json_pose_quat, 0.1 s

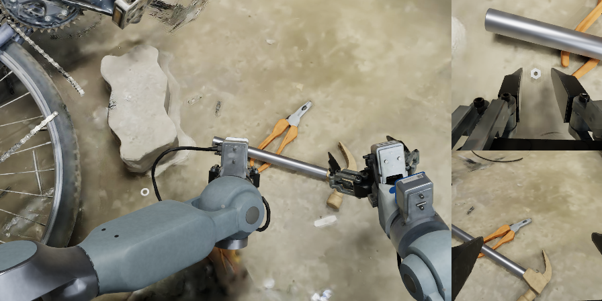R 428 -226 226, 81 9 -58, 14 -99 4, 101. L 478 -30 34, 49 -10 -86, -18 -98 1, 28. Camera 100 38 1188, 34 -4 -94, -13 -99 0
{"right": {"position": [0.428, -0.226, 0.226], "rotation": [0.012, -0.887, -0.073, -0.456], "gripper": 0.101}, "left": {"position": [0.478, -0.030, 0.034], "rotation": [0.027, 0.962, -0.087, 0.259], "gripper": 0.028}}

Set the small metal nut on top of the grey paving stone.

{"left": {"position": [0.478, -0.030, 0.028], "rotation": [0.022, 0.962, -0.085, 0.259]}}
